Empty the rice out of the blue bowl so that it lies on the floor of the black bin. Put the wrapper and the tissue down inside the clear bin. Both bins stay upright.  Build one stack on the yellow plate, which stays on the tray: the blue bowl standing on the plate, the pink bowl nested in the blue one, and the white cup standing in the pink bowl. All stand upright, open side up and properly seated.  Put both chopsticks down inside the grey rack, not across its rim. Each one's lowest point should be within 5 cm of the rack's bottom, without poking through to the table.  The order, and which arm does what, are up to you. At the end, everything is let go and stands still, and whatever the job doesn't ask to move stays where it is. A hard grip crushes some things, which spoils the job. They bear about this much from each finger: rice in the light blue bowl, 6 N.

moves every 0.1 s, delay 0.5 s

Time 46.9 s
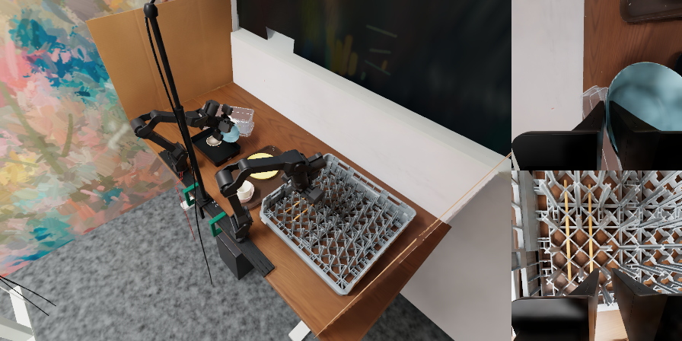C548 R552732421528595509562489422013 L475733539568555549468582453004

L530518475468489496497
L529521478468488497497
L528522479468488498497
L527523481469487500497
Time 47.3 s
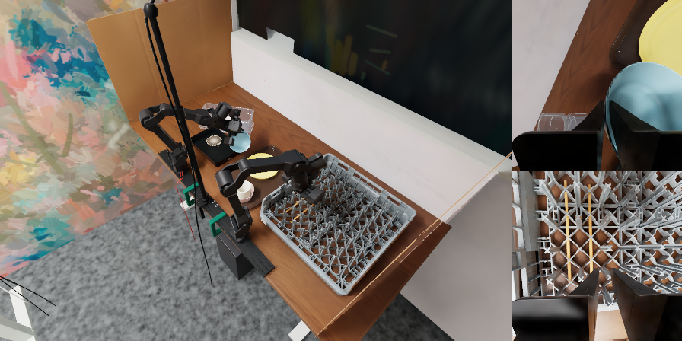C548 R552732421528595509562489422013 L488737528568566532484555418004

L527523481469487500497
L522524484476490500497
L517525487483494500497
L509526493492498501497
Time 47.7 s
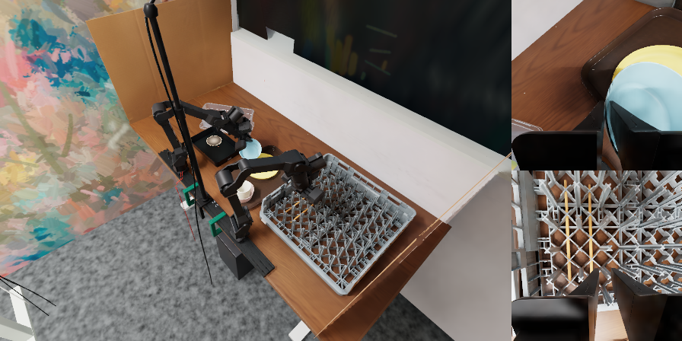C548 R552732421528595509562489422013 L499745519566574513502515401004

L504525498
L500520499
L500514500
L500507500
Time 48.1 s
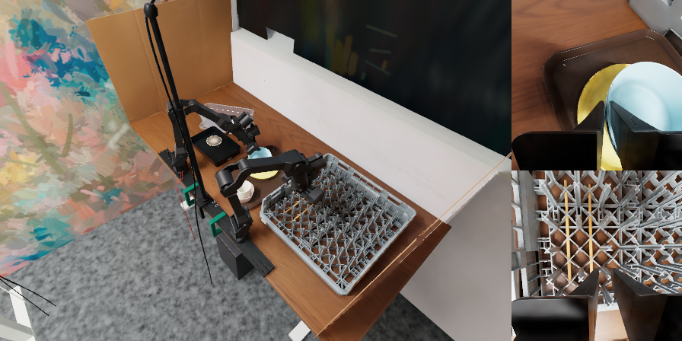C548 R552732421528595509562489422013 L508753513565576498517483403004

L500502499
hold
hold
hold
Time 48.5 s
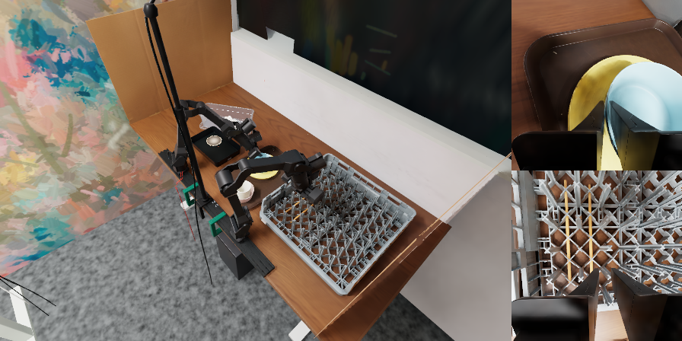C548 R552732421528595509562489422013 L509763512565576495518479404004

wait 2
R500499500500500500506 L500501500500500500540
R499499500501500500506 L500500501500500500540
L499495501500500500540
L498490502500500500540
R495500504 L498475506500500499536
R489502506 L497465508500500500525
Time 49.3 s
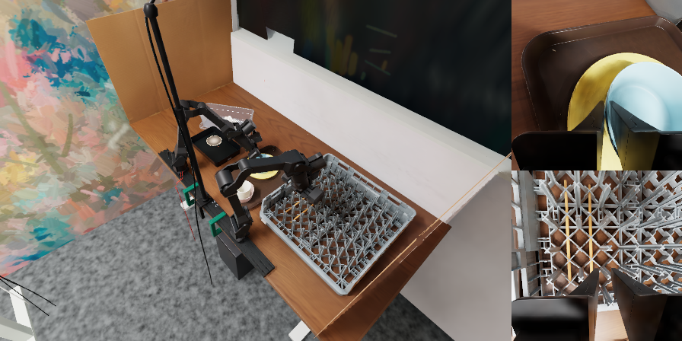C548 R552732421528595509562489422014 L509763512565576495518479404007

R475503512499501500500 L489464515501497500500
R463505518 L481469521502495500500
R450506525499499499500 L468477531504491500500
R443507527498498500500 L459482537505489500500
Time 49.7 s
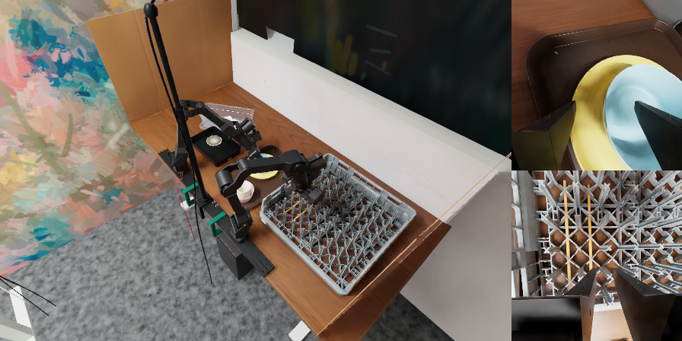C548 R552732421529595509562489422019 L509760513565576495518479404072

R439507529498494500500 L453485541505487501500
R438507530499492499500 L452484542505486501500
R438507530499489499500 L452483542505484501500
R438507530499488499500 L452483542505483502500
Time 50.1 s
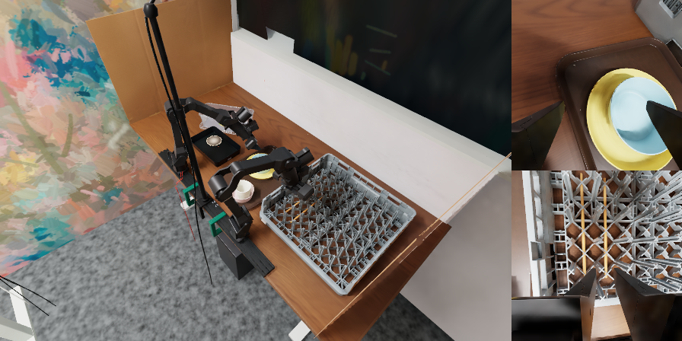C548 R538733429530595508562487423019 L502746521565576501524481405086

R439509529499487498500 L451483542505483502500
R439510529499487498500 L451483542505482502500
R439512529499490498500 L453484541505482503500
R440513529500492499500 L453483540504482503500
